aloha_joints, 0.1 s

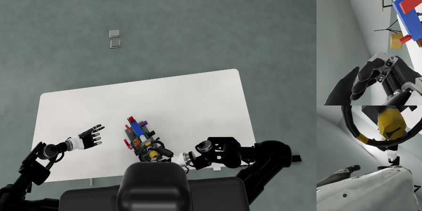R joints 68 -51 2 130 112 -16 -13, 222 19 308, 62 78 -9, -66 46 -59, 30, tips -36 119 222, -30 166 204, -40 120 159, -60 125 150, -80 130 142. L joints -54 77 -9 -99 -45 -7 34, 377 235 242, 63 -76 14, 18 -4 -98, 43, tips 36 115 225, 30 174 207, 41 123 159, 61 128 151, 82 135 145. Camera 22 -29 1224, 41 -1 -91, -6 -100 -2
[-0.946, 1.345, -0.156, -1.724, -0.779, -0.114, 0.588, 0.46, 0.036, 0.115, 0.225, 0.030, 0.174, 0.207, 0.041, 0.123, 0.159, 0.061, 0.128, 0.151, 0.082, 0.135, 0.145, 1.191, -0.888, 0.034, 2.269, 1.954, -0.277, -0.219, 0.31, -0.036, 0.119, 0.222, -0.030, 0.166, 0.204, -0.040, 0.120, 0.159, -0.060, 0.125, 0.150, -0.080, 0.130, 0.142]

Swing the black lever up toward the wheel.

[-0.946, 1.345, -0.156, -1.724, -0.779, -0.114, 0.588, 0.47, 0.036, 0.115, 0.225, 0.030, 0.173, 0.207, 0.041, 0.123, 0.159, 0.061, 0.128, 0.151, 0.082, 0.135, 0.145, 1.198, -0.886, 0.036, 2.258, 1.930, -0.267, -0.225, 0.29, -0.036, 0.119, 0.222, -0.030, 0.166, 0.204, -0.040, 0.120, 0.159, -0.060, 0.125, 0.150, -0.080, 0.130, 0.142]
